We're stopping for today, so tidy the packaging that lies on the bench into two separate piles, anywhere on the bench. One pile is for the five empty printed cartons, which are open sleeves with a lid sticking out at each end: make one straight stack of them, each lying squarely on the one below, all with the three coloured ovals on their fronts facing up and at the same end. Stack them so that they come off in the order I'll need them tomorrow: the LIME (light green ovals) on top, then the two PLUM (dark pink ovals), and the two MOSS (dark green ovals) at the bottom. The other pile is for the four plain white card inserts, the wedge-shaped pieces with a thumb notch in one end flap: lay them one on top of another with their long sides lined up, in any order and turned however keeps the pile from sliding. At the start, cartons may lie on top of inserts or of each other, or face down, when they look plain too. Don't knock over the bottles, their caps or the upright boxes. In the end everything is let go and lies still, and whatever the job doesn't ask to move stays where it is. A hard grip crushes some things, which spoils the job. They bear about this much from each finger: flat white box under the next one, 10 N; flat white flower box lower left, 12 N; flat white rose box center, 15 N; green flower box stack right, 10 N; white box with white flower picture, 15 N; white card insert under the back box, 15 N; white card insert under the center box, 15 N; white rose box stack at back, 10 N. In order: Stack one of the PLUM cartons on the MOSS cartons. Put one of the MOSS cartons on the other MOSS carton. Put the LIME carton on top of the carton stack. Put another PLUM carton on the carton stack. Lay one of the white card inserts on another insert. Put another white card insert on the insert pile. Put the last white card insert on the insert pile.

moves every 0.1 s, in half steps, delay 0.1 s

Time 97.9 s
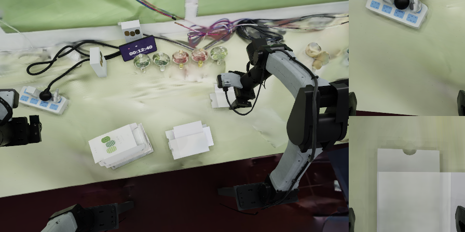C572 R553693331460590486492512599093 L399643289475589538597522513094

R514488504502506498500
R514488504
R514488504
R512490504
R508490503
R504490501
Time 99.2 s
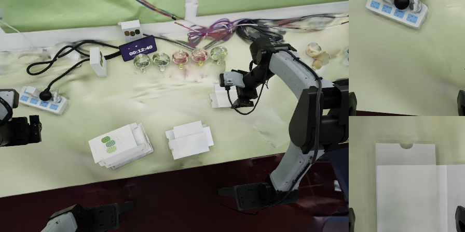C572 R555692332460591488494510599093 L399643289475589538597522513094

R502530500
R502526500
R498526500
R498528500
R498532498495498503500
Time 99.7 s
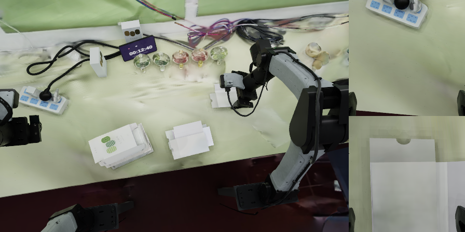C572 R555694333460591491495508600093 L399643289475589538597522513094

R499536496494498503500
R499540496492498503500
R497536495492498503500
R495534493492498503500
R495528493494498503500
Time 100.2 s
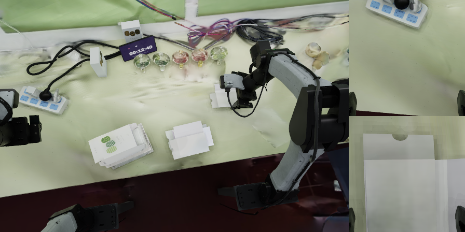C572 R556696333460591491496508600093 L399643289475589538597522513094

R495526493494498503500
R495524493494498503500
R495524495494498503500
R497520495494498503500
R496514497
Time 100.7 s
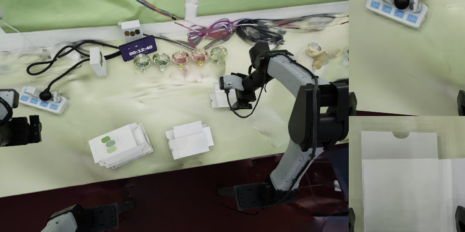C572 R556699332459591489495510599093 L399643289475589538597522513094

R496504499
hold
hold
hold
hold
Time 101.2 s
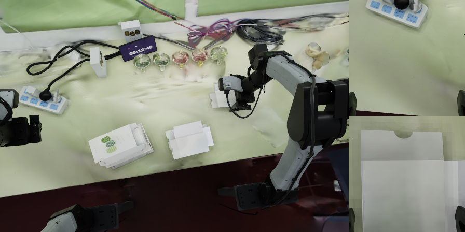C572 R555700332458590488495511599093 L399643289475589538597522513094

R500498502500500500472
R500498502500500500472
R500500502502500500486
R499498504
hold
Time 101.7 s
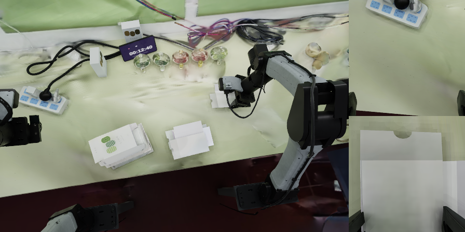C572 R555700332458590488495511599067 L399643289475589538597522513094

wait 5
R500482512506500501500
R499466524512500500500
R499450522512500500500
R498436518510500499500
R480432495504500501500
R461432478502502500500
R442436468
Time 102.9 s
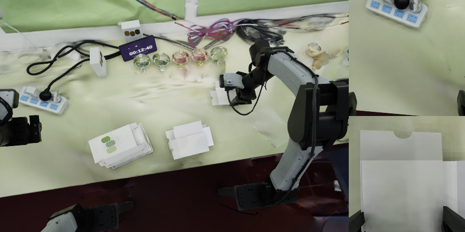C572 R555695333458590489495510599067 L399643289475589538597522513094

R423444457502504500500
R425456447496506499500
R427462447494510499500
R426462453498510500500
R425460455500510500500
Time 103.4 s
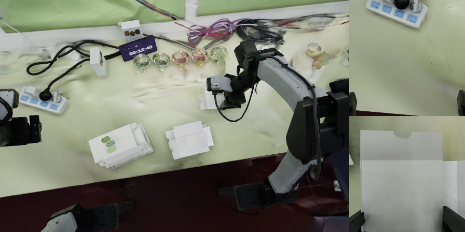C572 R541688325459590488494511599067 L399643289475589538597522513094

R426456453500510502500
R430458454498512500500
R435462457498512500500
R452470467498510500500
R464474471500510500500
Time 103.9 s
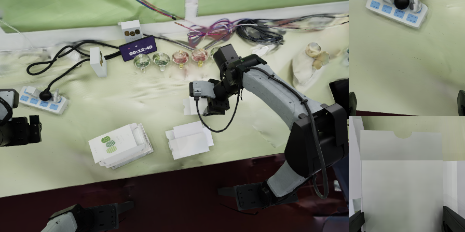C572 R526682318458590489496511599067 L399643289475589538597522513094

R469476475500510500500
R469474474502508498500
R473474476502506498500
R478476481
R482478485504504499500
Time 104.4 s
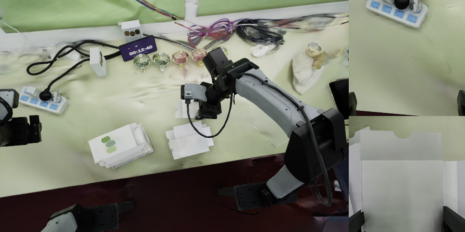C572 R520680314457590488499512599067 L399643289475589538597522513094

R484478488504504499500
R483476490506504499500
R481474489506504499500
R485472492508504501500
R488472496508502501500
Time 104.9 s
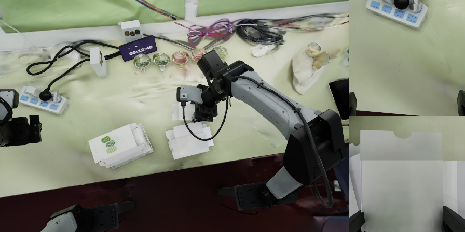C572 R517680312458590487500514599067 L399643289475589538597522513094

R494474499508502501500
R496476497506502501500
R496476497506502501500
R496476497508502501500
R496480497506500501500
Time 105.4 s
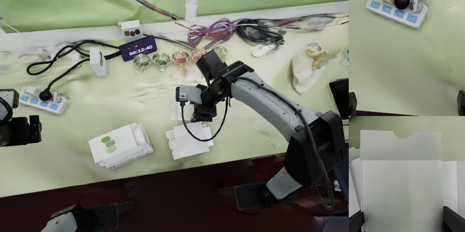C572 R516678312457590489501512599067 L399643289475589538597522513094

R498488500
hold
hold
hold
hold
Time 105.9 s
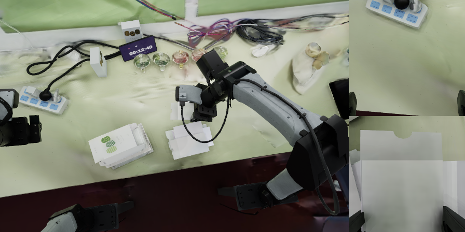C572 R516677312457590491501510599067 L399643289475589538597522513094

R500502472500492500500
R500504441500484500500
R504508414500478500500
R507512404500474500500
R509516410500474500500
R507516434500480500500
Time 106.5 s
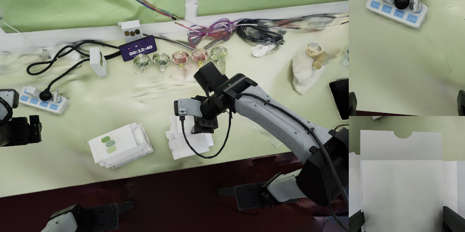C572 R516676299459590487491510599067 L399643289475589538597522513094

R507526447500482502500
R506532454500484502500
R509536453498484500500
R506530458498486500500
R507526465498488500500
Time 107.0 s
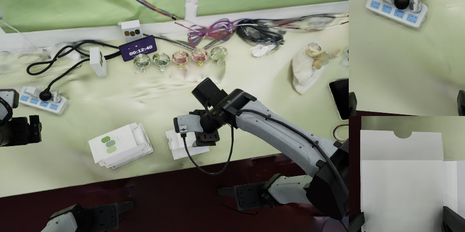C572 R516680289460590483481509598067 L399643289475589538597522513094

R506526475498492502500
R506528483498494502500
R506530487
R508530487
R508532487496496499500
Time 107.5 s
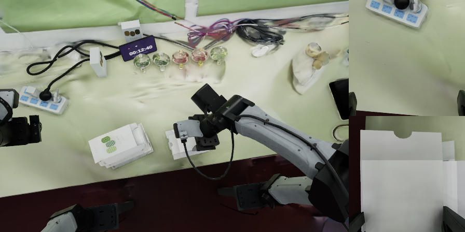C572 R516683288459590484479508597067 L399643289475589538597522513094

R508528487496496499500
R508524487494496499500
R506520487494496497500
R506520487494496497500
R506520489494496499500
R508520489494496499500
R506518489494496499500
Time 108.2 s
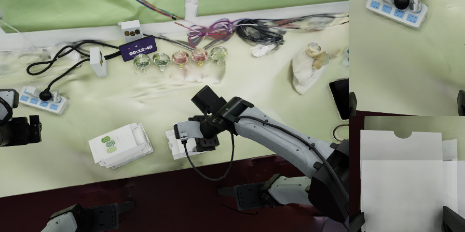C572 R516684287460590484478508597067 L399643289475589538597522513094

R503514492
R501510496
R502506498
hold
hold
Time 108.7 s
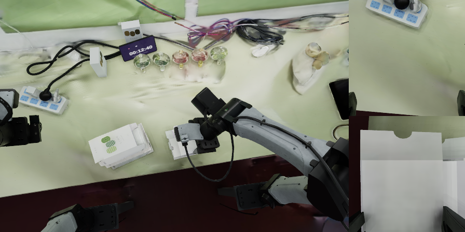C572 R517686286460590481476510597067 L399643289475589538597522513094

R495492509504502501527
R488486514506502503527
R490462515506502503514
R492440513
R506418503504502503500
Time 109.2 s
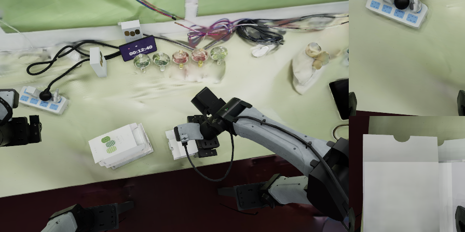C572 R517685286460590480476510597093 L399643289475589538597522513094

R521408491504502503500
R537388479507502505500
R545374478511500508500
R529402492513500510500
R507440507514500512500
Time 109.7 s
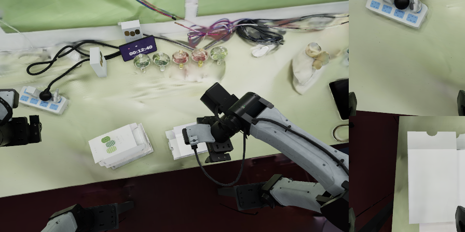C572 R525667279463590478476514596093 L399643289475589538597522513094

R499470510509500507500
R501478508505502505500
R501478508505502505500
R499478508505502505500
R497480506505502505500
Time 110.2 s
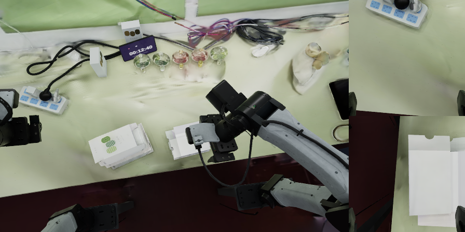C572 R525666280461590479476512596093 L399643289475589538597522513094

R499484504
R502490502
R500496502
hold
hold
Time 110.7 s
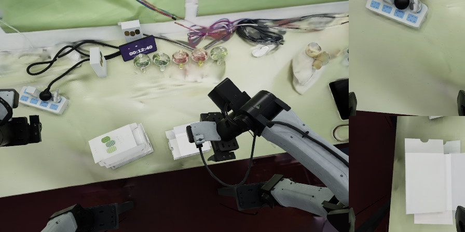C572 R525664280460590481476509597093 L399643289475589538597522513094

hold
hold
hold
hold
hold
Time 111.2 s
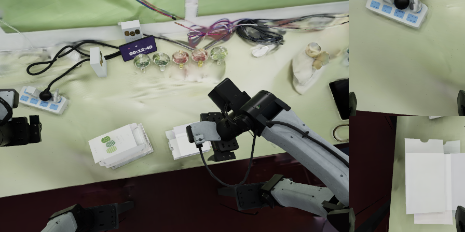C572 R525664280460590481476509597093 L399643289475589538597522513094

hold
hold
hold
hold
hold
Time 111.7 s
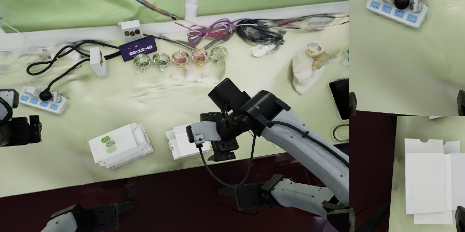C572 R525664281460590481476509597093 L399643289475589538597522513094

done
